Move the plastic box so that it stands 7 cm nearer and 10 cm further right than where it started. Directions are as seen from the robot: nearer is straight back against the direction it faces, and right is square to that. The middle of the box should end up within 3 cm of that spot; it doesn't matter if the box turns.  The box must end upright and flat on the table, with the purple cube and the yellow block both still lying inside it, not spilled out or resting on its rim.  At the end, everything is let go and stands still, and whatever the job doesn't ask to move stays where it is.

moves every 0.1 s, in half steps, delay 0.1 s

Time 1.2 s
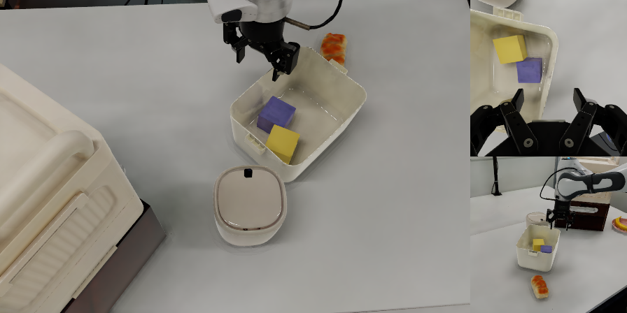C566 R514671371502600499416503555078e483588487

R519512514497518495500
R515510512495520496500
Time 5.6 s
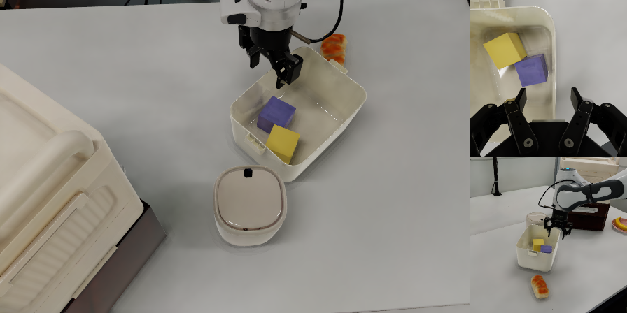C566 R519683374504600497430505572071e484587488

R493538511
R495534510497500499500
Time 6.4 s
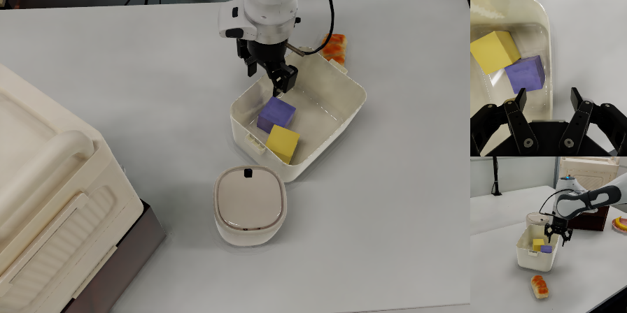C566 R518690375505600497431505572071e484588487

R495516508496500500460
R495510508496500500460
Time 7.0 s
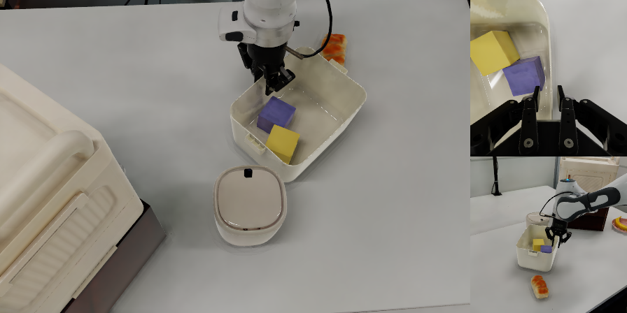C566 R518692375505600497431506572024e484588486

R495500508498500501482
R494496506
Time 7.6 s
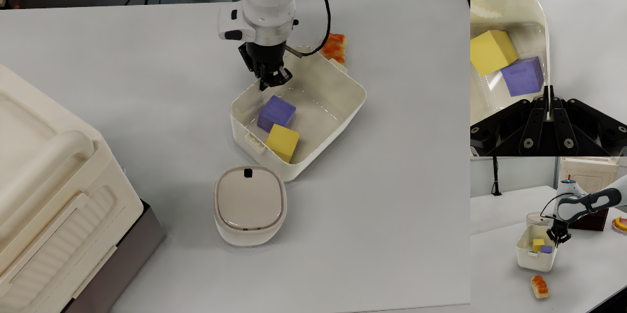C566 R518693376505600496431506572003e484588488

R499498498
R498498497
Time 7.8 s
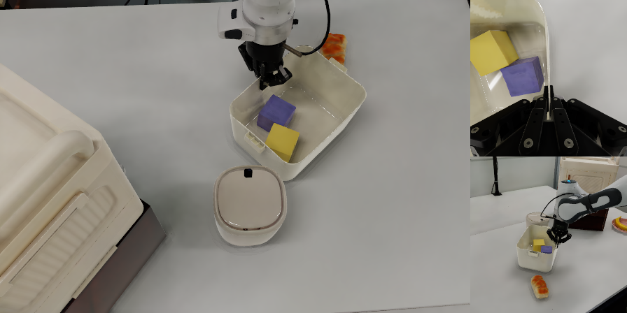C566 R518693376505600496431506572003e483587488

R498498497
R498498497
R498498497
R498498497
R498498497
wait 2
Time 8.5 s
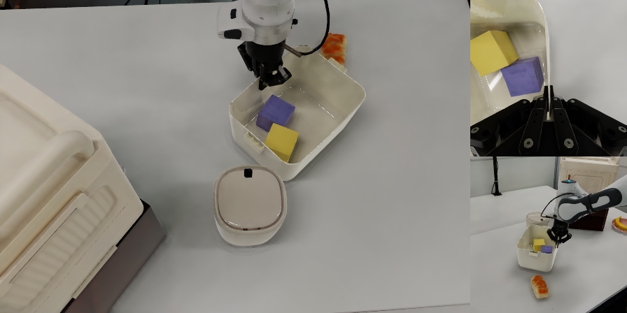C566 R517693376504600496431506572003e483587488

hold
R503498498
R503498498
R503498498
R503498498
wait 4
R499488498
R497478499
R495470503
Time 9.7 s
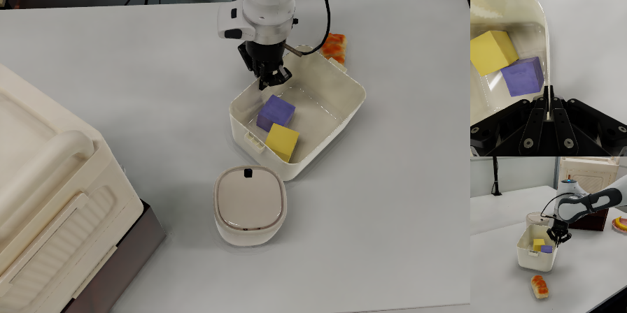C566 R517692375504600495430507571003e483587488

R490464511
R492472514
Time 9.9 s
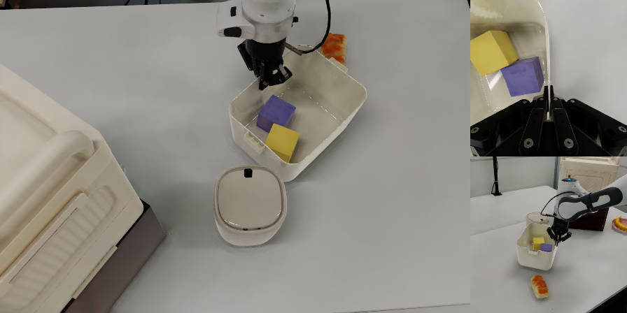C566 R517690375504600494431507572003e483587489

R494482516
R497490514
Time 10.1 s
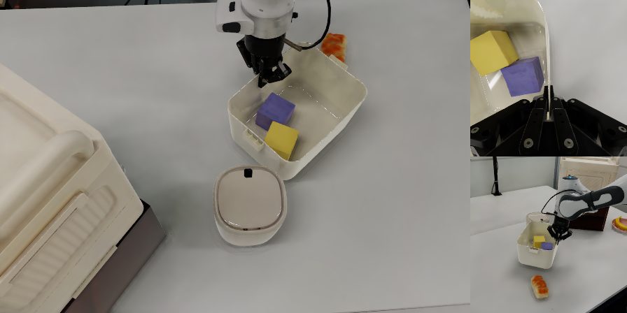C566 R517688375504600494431508572003e483587490

R499498513
R499500513
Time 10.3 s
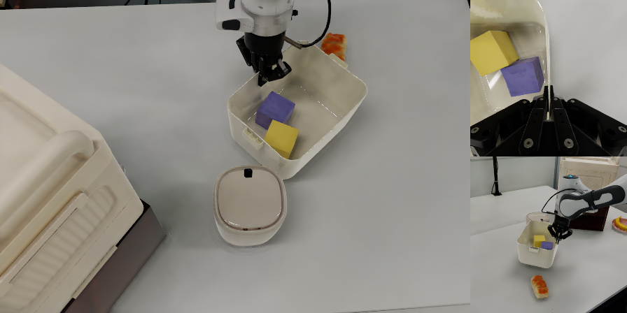C566 R517687375504600494431508572003e483587490

R498500511
R499498510
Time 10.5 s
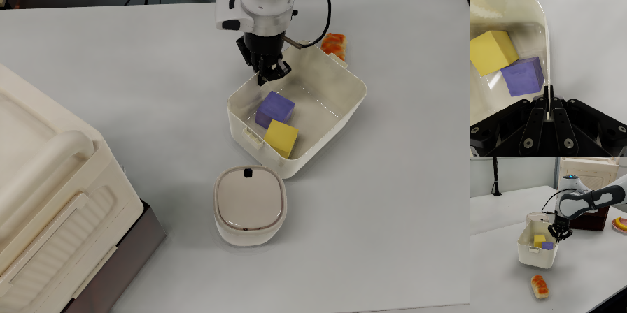C566 R516688376504600495431507572003e483587490

R499498506
R499496503
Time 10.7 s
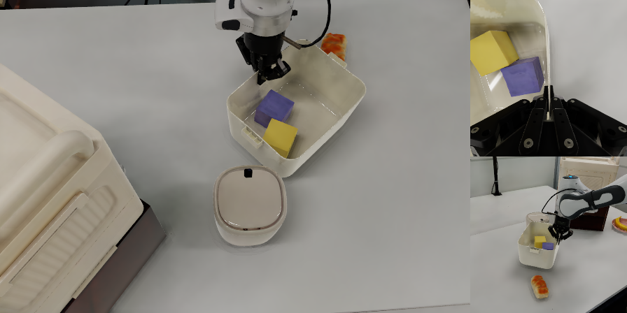C566 R516688376504600495431506572003e483587490

hold
hold
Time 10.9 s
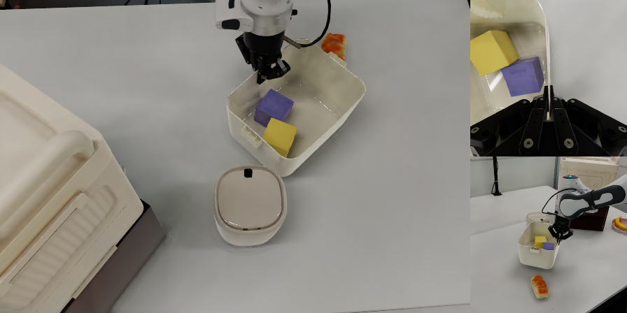C566 R516687377504600496431506572003e483587490

hold
hold
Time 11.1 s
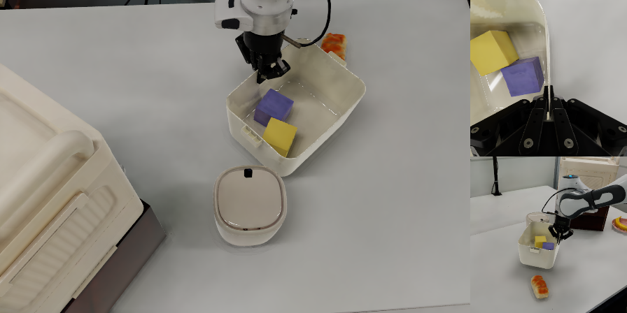C566 R516687377504600496431506572003e483587490

hold
hold
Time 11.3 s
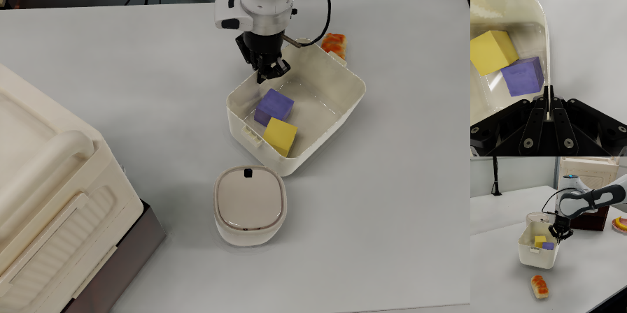C566 R516687377504600496431506572003e483587490

hold
hold
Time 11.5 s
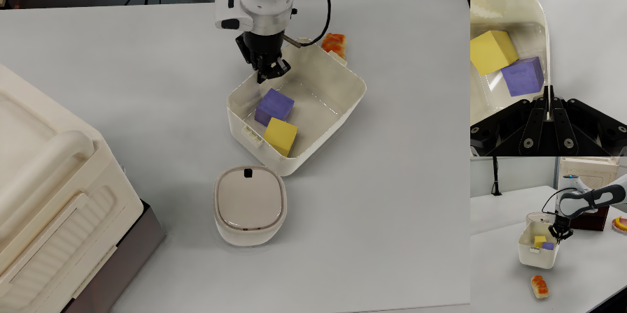C566 R516687377504600496431506572003e483587490

hold
R483500511
R467498523
R445498540
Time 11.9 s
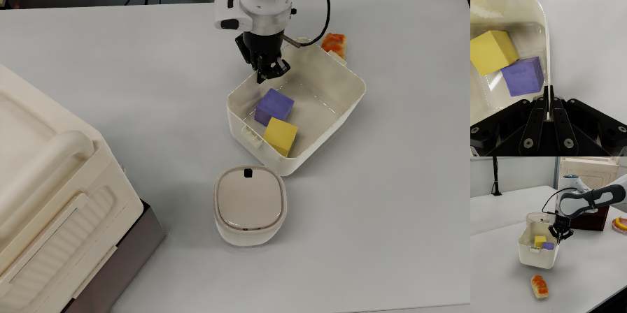C566 R516687377505600496430506572003e483587491

R428498558
R425498564
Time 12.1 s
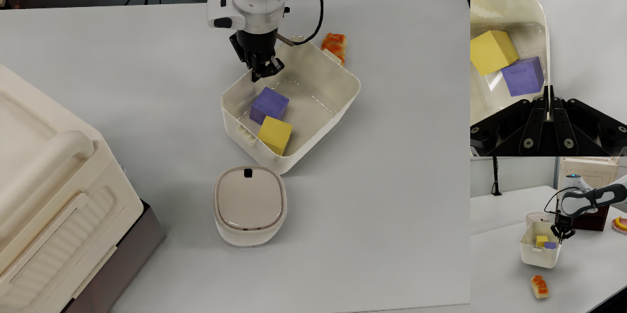C566 R512687378505600496430506572003e482586492

R427504568
R436508564
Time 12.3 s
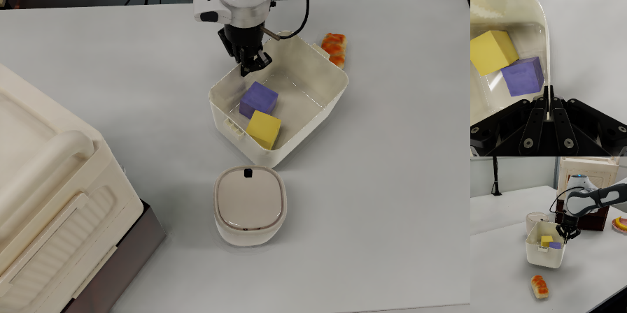C566 R506686381505600497431505572003e481585496

R445512556
R456514547
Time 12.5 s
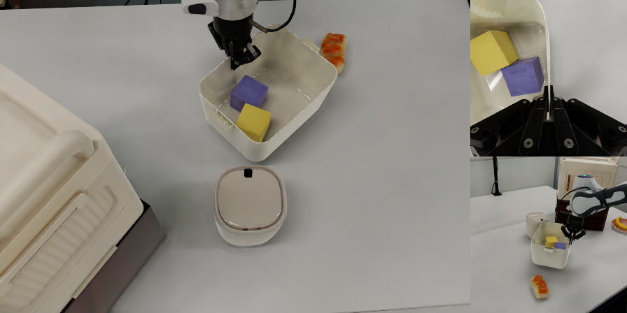C566 R501686386504600498431505572003e480584500

R464514537
R477512524493500500496
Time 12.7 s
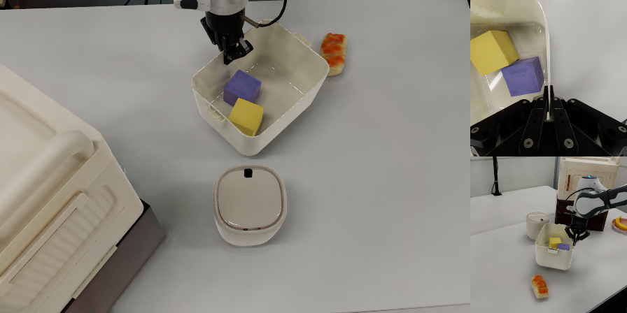C566 R497687390504600499430504572003e480584504

R484516515493502500496
R488518510493502500496
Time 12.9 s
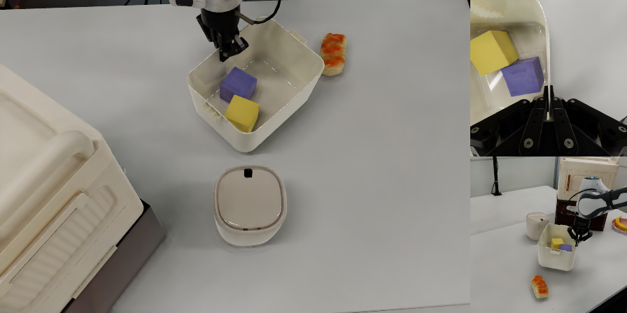C566 R496688391504600498431504572003e480584505

R488522508493500500496
R488522508494500499496
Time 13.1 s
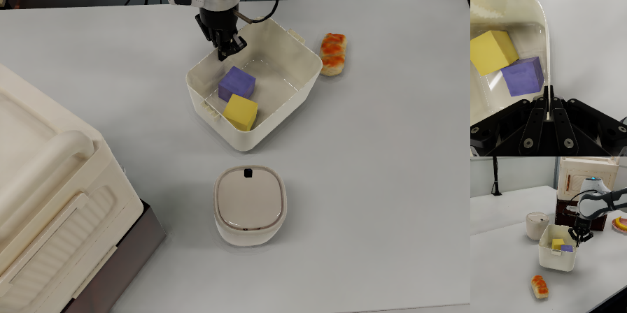C566 R495688392504600498431504572003e479583506

R487522506
R487522506493500500496
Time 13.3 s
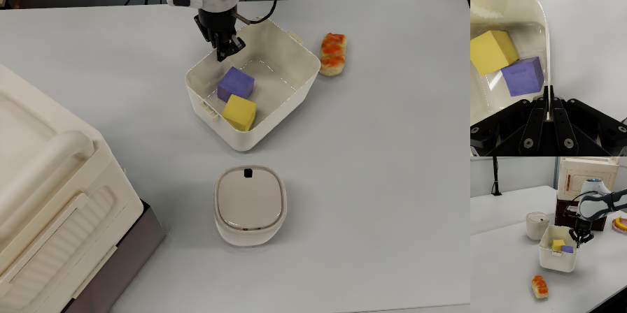C566 R494690392505600498431504572003e479583506

R490516504493500500496
R493512504494500502496
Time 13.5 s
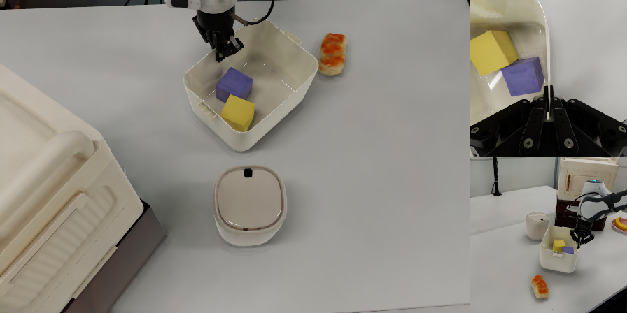C566 R494691393505600498431505572003e479583506

R497508502494500502496
R496506500494500502496
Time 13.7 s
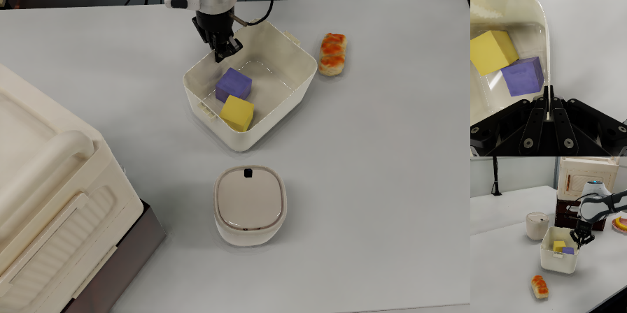C566 R494691393505600498431504572003e479583506

R497506499494500502496
R497506499494500502496
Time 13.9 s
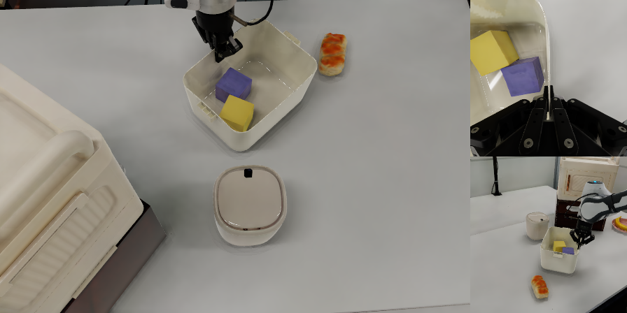C566 R494691393505600498431505572003e479583506

R496504500
R497502502
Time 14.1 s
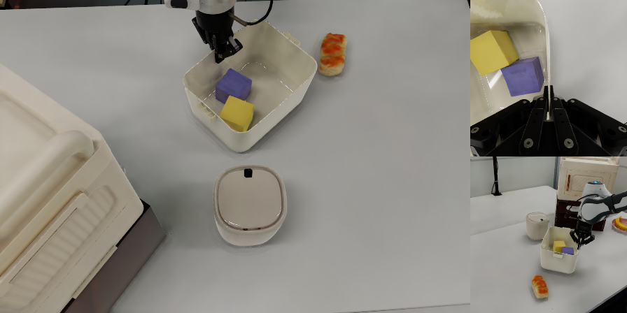C566 R494692393505600497431506572003e479583506

hold
hold
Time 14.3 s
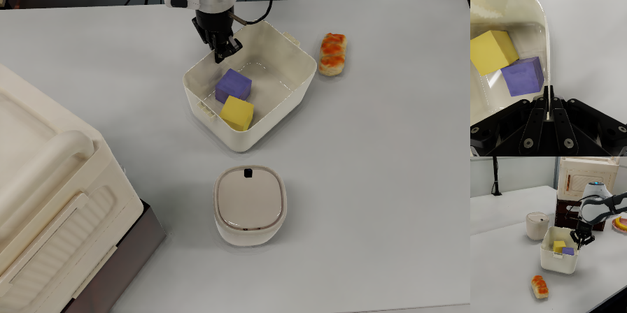C566 R494692393505600496431506572003e479583507

hold
hold
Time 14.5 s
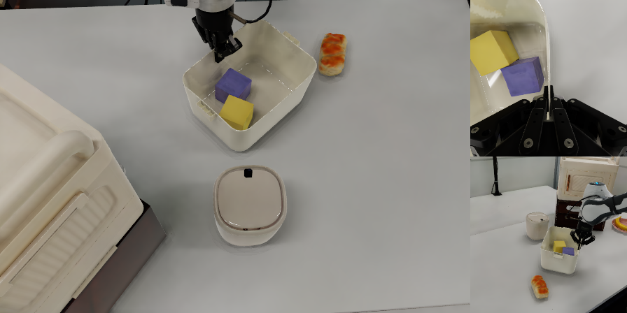C566 R493692393505600495431507572003e479583508

hold
hold
hold
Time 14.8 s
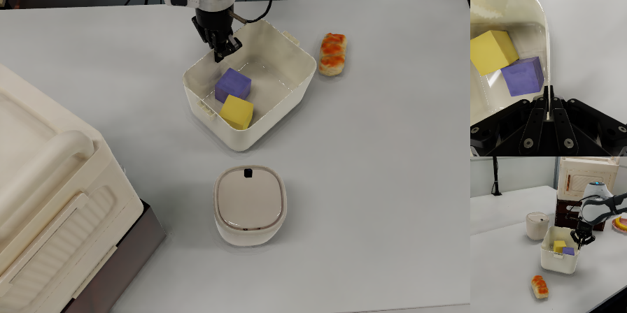C566 R493692393504600495430506572003e479583508

hold
hold
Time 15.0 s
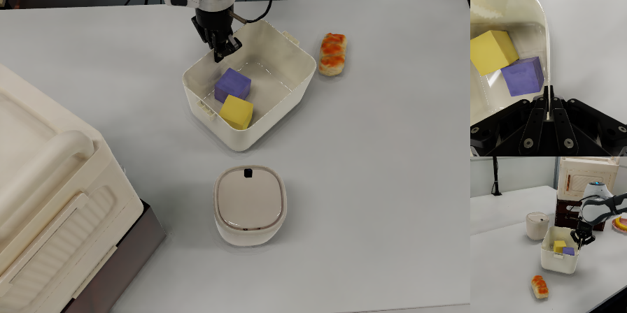C566 R493692393504600495430506571003e479583508

hold
R501502497500502500537
R501502497500502500537
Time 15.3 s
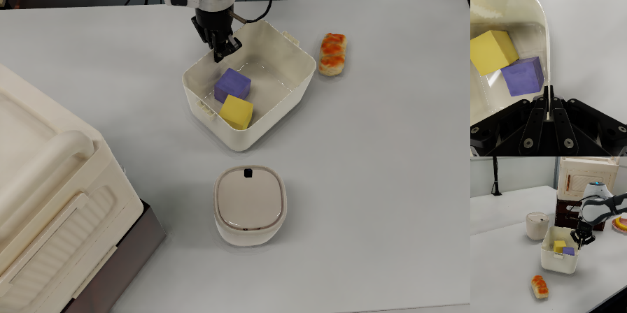C566 R493692393504600495430506571003e479583508

R501502497500502500537
R500502500502502499525
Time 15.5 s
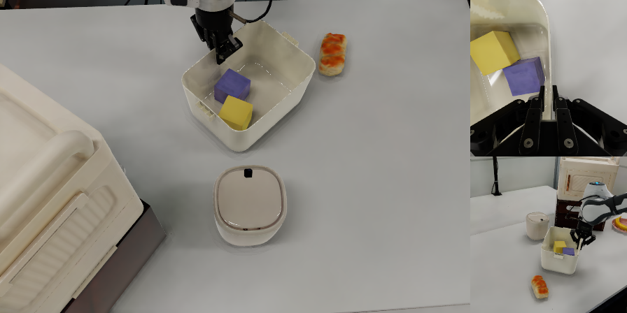C566 R493692393504600495430507571028e479583508

R501502502502502499512
hold
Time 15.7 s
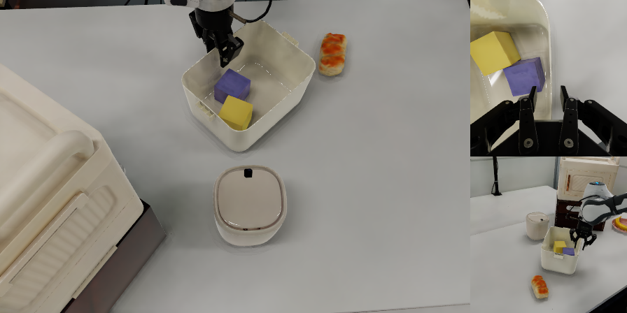C566 R493692393504600495430507571040e479583508

R501504502
R501504502
